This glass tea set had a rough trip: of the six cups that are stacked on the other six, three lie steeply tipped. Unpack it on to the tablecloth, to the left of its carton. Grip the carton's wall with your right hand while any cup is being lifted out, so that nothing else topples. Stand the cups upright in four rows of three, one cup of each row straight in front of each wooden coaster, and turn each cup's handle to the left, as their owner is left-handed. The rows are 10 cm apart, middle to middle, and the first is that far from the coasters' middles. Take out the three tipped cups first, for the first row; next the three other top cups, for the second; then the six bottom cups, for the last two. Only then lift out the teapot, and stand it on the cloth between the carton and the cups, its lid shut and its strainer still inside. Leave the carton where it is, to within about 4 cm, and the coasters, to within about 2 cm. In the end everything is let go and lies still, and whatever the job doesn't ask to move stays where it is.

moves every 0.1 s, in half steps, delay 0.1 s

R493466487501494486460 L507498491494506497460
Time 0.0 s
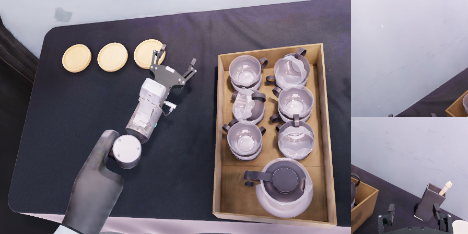C564 R562683351477506597591465523070e591660210 L456681364542507590583536458070e399659234

R487432473499490470460 L515496484487512493460
R472434440501482454466 L514492483487514493462
R457458416502478443486 L513492485487514495481
R455492408500474442495 L512494483483514496492
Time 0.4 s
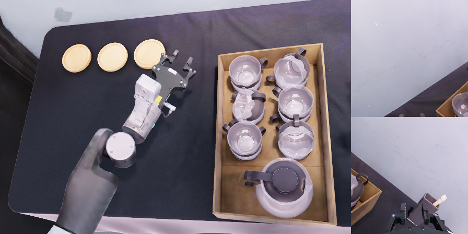C564 R558673344472512595577444530028e599653205 L459681361550513586581528448026e396658233

R455502414502472441500 L512492483483516494500
R464510423504472441500 L514488483483516492500
R465510429505470445500 L513490485481516494500
R469510433507468445500 L515488484481516494500
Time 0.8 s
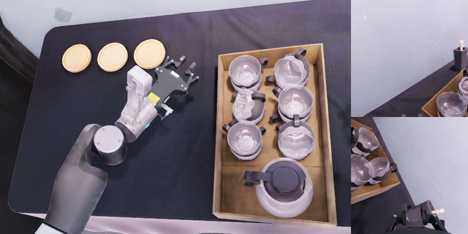C564 R550672328461524589541418539025e610640199 L462681357561521577575516436022e393655234

R472508436507466447500 L513488487481516494500
R472508440509464447500 L515490484479516494500
R472506444511464449500 L513490487480516496500
R475506448513462450500 L511492485480514496500
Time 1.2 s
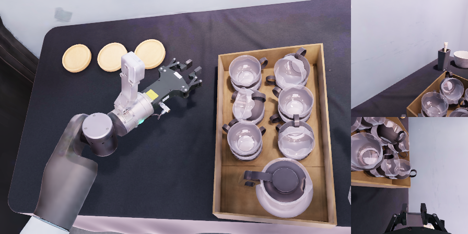C564 R544674315452535581496408538025e617627198 L466679353570529565567501426022e391652237

R475504450513460452500 L513494485478514496500
R479504452516460454500 L515496484478516496500
R479502454516458456500 L513494487478514496500
R479504454516456456500 L511494487478514498500
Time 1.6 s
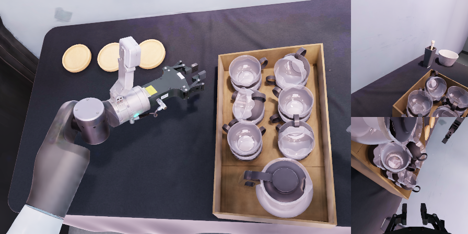C564 R539675305444545570456413521025e620618198 L469678349578536551559486420022e390649242

R480502458520456458500 L513494485478514498500
R480502460520456462500 L513492487478514498500
R480500460519454464500 L513494487476514500500
R480500460521452466500 L515494486476512500500
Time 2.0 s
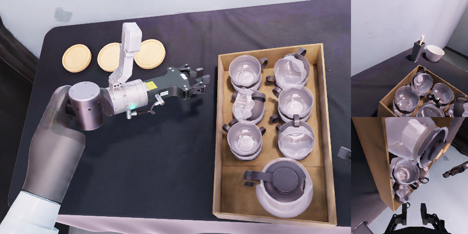C564 R535676296438554556430429490025e621613198 L472678345583543536550471418022e391646248

R480498462523452468500 L517492486476512500500
R482500460523450470500 L517494484476514500500
R480500460524450474500 L517492486478514500500
R482502462524450476500 L517494484476512502500
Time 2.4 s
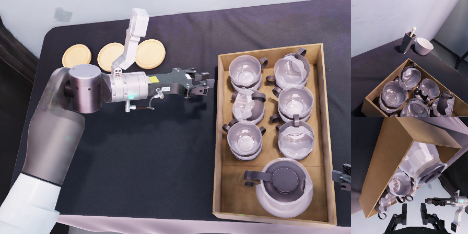C564 R531677287433561542426452453025e621612199 L475676342586548519542457420022e393643255

R480500460524448476500 L516494482476512502500
R478500460524446480500 L516492482476512502500
R476498462524446482500 L517494484476512504500
R478500462524446484500 L519494484476512504500
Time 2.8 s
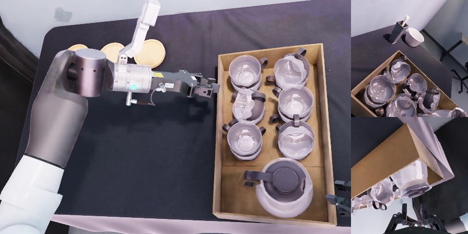C564 R527678278431567527445475421025e621613200 L478675337586551503536443426022e396639262

R476500458527444487500 L520494482476514504500
R476500458527444489500 L518494480477512506500e514456541
R475500454525444489500 L518492482479510506500e512454539
R484498476514468497500 L505500491491506507500
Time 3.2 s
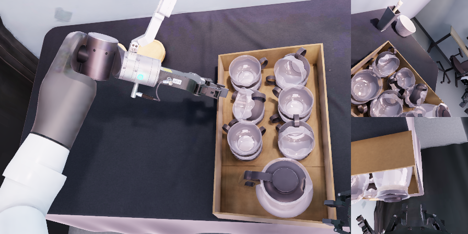C564 R523679269430571511480496402025e620616202 L482674333584552486531432434022e400634269

R493496495504492502500
hold
hold
hold
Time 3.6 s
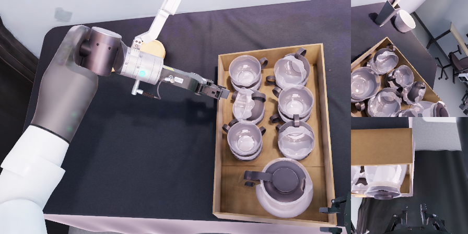C564 R522678267430571508489500401025e620618203 L482674332583553483531431435022e400631271

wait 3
R498508500
R498518502
R498530502
R498536502
R498538502e499506512
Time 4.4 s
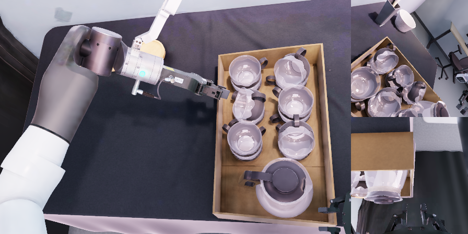C564 R521682268430571508489500401025e620619204 L482674332583553483531431435022e400631271

R498538502e500498518
R497538506
R493540507500502498500
R494524505
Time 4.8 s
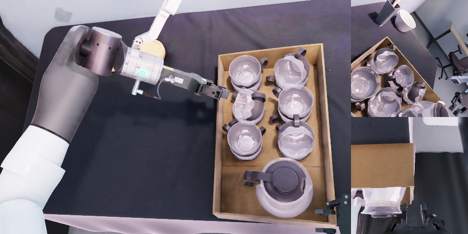C564 R521690268430571508488500401025e619620207 L482674332583553483531431435022e400631271

R492520503
R492522505
R490524503
R492520505
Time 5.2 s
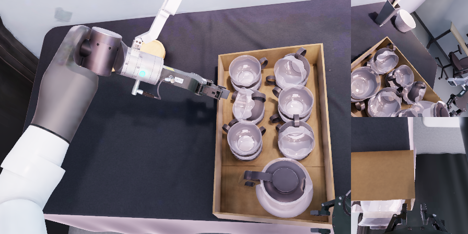C564 R519695268430571508488500401025e619621210 L482674332583553483531431435022e400631271

R494516503
R496510502
R496510502
R494512505
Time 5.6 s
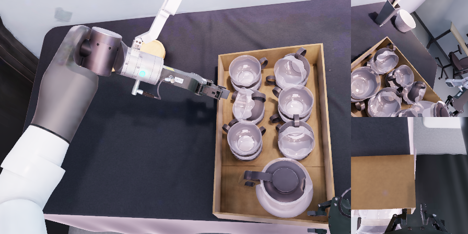C564 R518698268430571508488500401025e618621212 L482674332583553483531431435022e400631271

R494514503
R496510502
R498504502502500500476
R498500504502500500476e501490510
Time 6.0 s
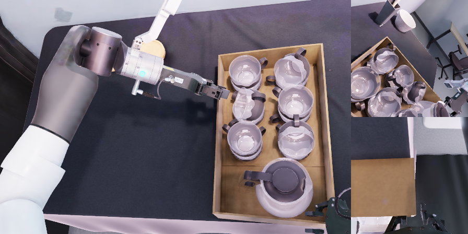C564 R517700268430571508488500401020e618622214 L482674332583553483531431435022e400631271

R500500502500498500486e501492510
hold
hold
hold
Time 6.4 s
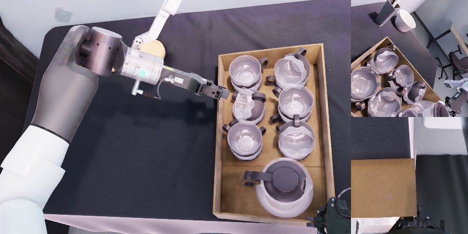C564 R517701268430571508488500401003e618621215 L482674332583553483531431435022e400631271

hold
hold
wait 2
L508518497498504504500
L515536492497508506500
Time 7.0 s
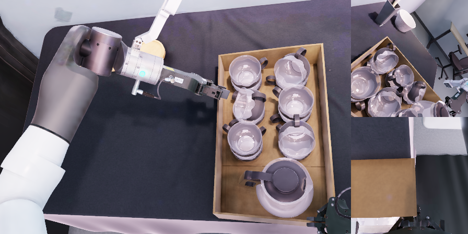C564 R517701268430571508489500401003e618621215 L483675332583554483531431435022e401630272

L527550489495514511500
L529558489493516515500e550478539
L531552489495516513500e552474537
L523550492497514514500
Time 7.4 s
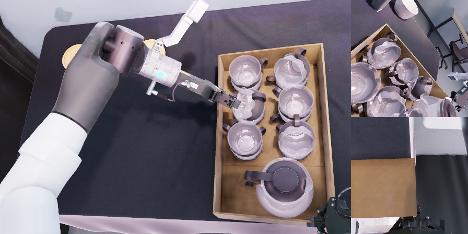C564 R517701268430571508489500401003e618621215 L488685330576559473530431435022e409629277

L525540493497508508500
L531534493498504504500
L525524493
L519516492e515494507
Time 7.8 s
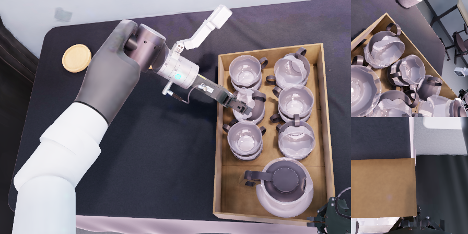C564 R517701268430571508489500401003e618621215 L493692329572562469531432434022e417628281

L510508497500502500479e507490507
L498506500500502502479
L500500502500500500489
hold
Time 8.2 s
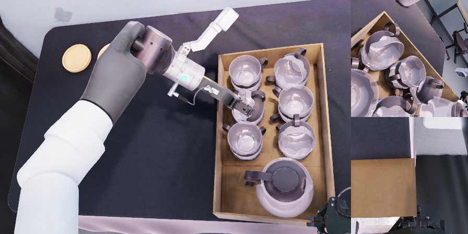C564 R517701268430571508489500401003e618621215 L495693328571562468530431434005e419627282

hold
hold
L500484498
L500466498
L496440504512506497497
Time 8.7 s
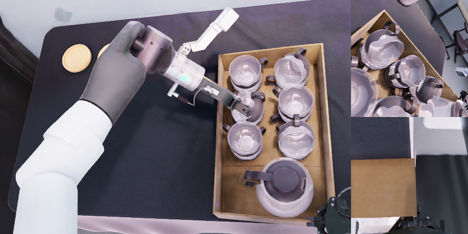C564 R517701268430571508489500401003e618621215 L495692327571563468531431434005e417626281

L493426509522512496497
L495448507516510496497e474464503
L500478504506504497497e490478505
hold
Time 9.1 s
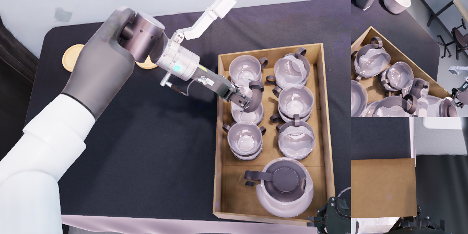C564 R517701268430571508489500401003e618621215 L494682329571564470526437427005e412621282

hold
hold
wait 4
L481480510512508499497
L462460520524516498497
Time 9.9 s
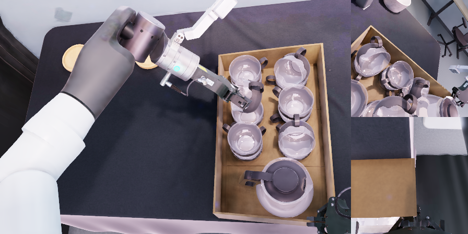C564 R517701268430571508489500401003e618621215 L493681329570564470524438425005e412620282

L445470532538524498497
L437494534548532497497
L435512533548536499497
L437518532548538499497e482474498
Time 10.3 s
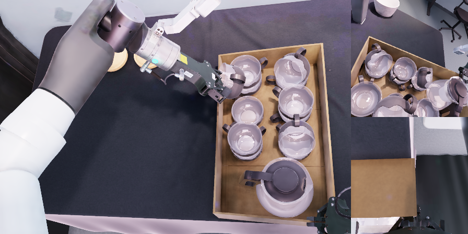C564 R517701268430571508489500401003e618621215 L483678335566571476506463407005e407615281

L441520532548538499497e486474497
L437524532549538503497
L441522530545538506497
L445520530543540506497
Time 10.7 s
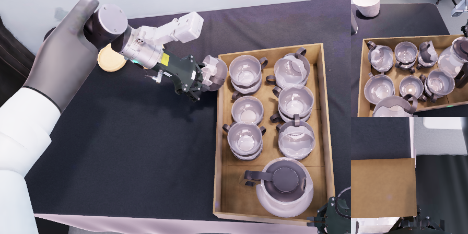C564 R517701268430571508489500401003e618621215 L471682341560578484478497403005e404611280

L447518529545542506497
L447520529543542506497
L446520527541544508497e496482500
L446520527541544508497e498482502
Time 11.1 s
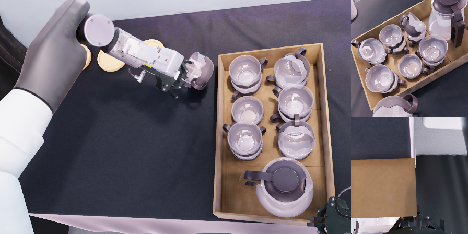C564 R517701268430571508489500401003e618621215 L460686347553584492448525419005e402610280

L444518528539544512497
L444520528537544512497
L452518527533544513497
L454516525531542513497
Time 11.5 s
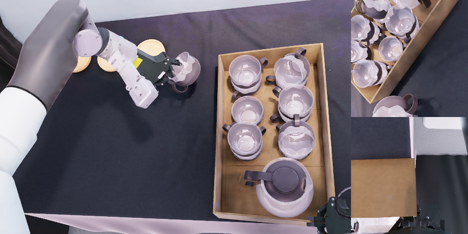C564 R517701268430571508489500401003e618621215 L449690352545589501422539451005e402608280

L462514522527538511497
L466512517523532510497
L468512519521530510497
L470512517519530508497
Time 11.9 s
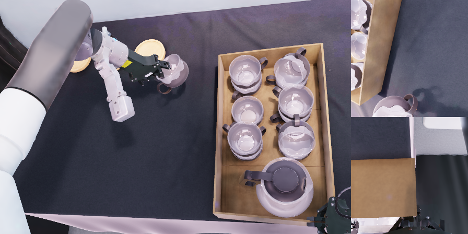C564 R517701268430571508489500401003e618621215 L441693357537592508409538482005e402608280

L468514519519532510497
L468514521521534512497
L460518524524540516497
L450522527526546520497
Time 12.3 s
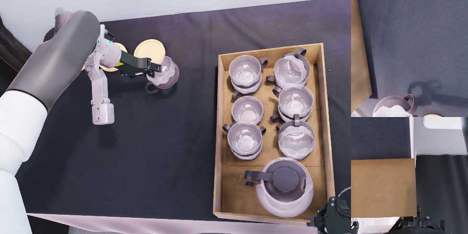C564 R517701268430571508489500401003e618621215 L433696361532594514406531512005e402609280

L443524530526548524497e517486510
L441528530525550526497e521492512
L438536528523550528497
L444544528520546524497
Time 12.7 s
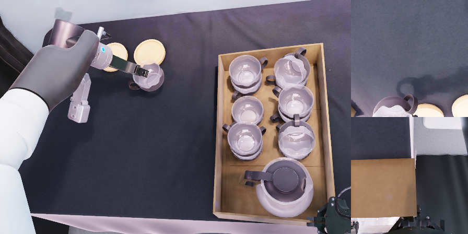C564 R517701268430571508489500401003e618621215 L422701367523595522414510549005e405608282

L469546511510526515497
L486544501501506506497
L502532500
L500524500
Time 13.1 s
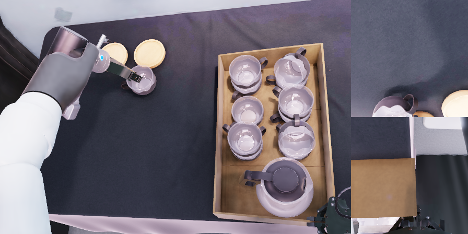C564 R517701268430571508489500401003e618621215 L417709370519595525422499563005e411613283

L500512498
L500506500
hold
hold
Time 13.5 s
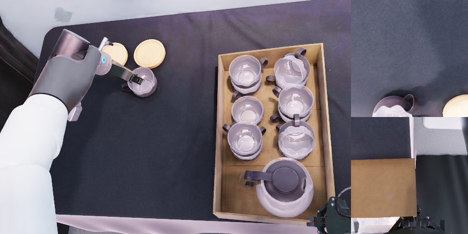C564 R517701268430571508489500401003e618621215 L416711370519595525422499562005e413616283

hold
hold
L502502500500500500517
L500500500500500500517
L500500500500500500514
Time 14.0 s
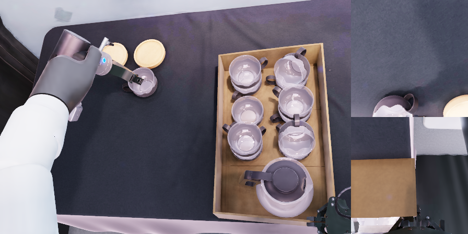C564 R517701269430571508489500401003e618621215 L416711370519595525422499563012e413616283

hold
hold
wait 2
L498474498
L498448496
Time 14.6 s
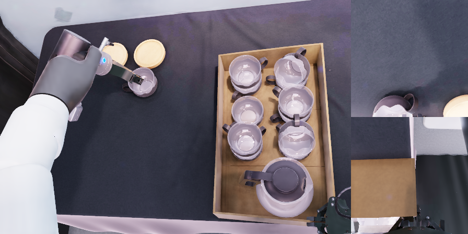C564 R517701269430571508489500401003e618621215 L417711370519595524422499563020e412615283

L529428491499496492500
L563426484499492486500
L606442477496488476500
L630456475493484471500
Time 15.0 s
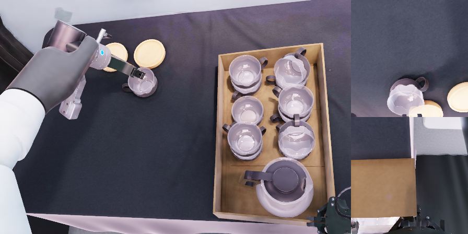C564 R517701269430571508489500401003e618621215 L424699367523594524419505558020e403605281

L644470470491482467500
L642472468488482465500
L639476466487482465500
L639476466485482465500
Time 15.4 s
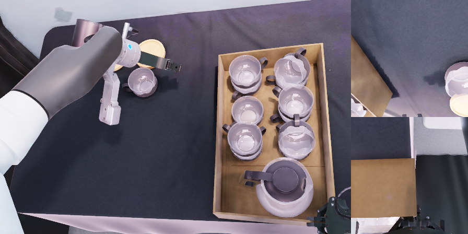C564 R517701269430571508489500401003e618621215 L452692362541588523415528545020e401605280

L639476466483484466500
L639476466481484466500
L642476468481484466500
L639476466481486468500
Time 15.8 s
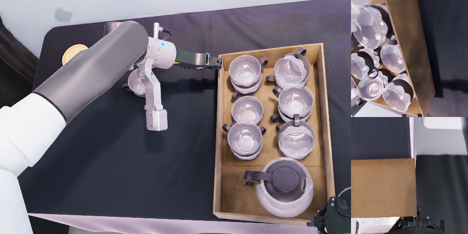C564 R517701269430571508489500401003e618621215 L480687356559578519420554527020e404609281

L641476466481488470500
L639476466479490472500
L623480468482492476500e545536510
L606482475486494481500e541534506
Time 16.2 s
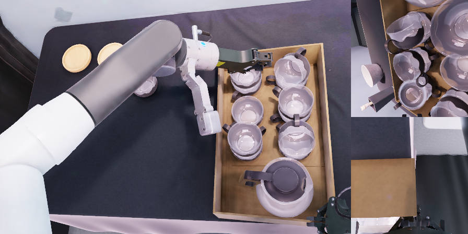C564 R517701269430571508489500401003e618621215 L507682350573567515432572511020e411614283

L559490486493496489500
L521496494
hold
hold
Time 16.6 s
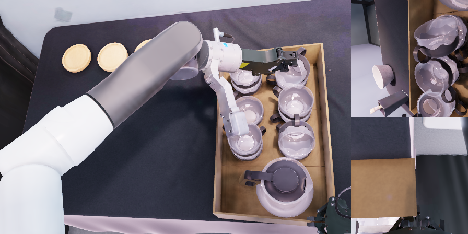C564 R517701269430571508489500401003e618621215 L518681347577562514437577506020e416618284

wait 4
L517520512491496507500
L537542525483490514500
L532530517489494509500
L527528513489496509500
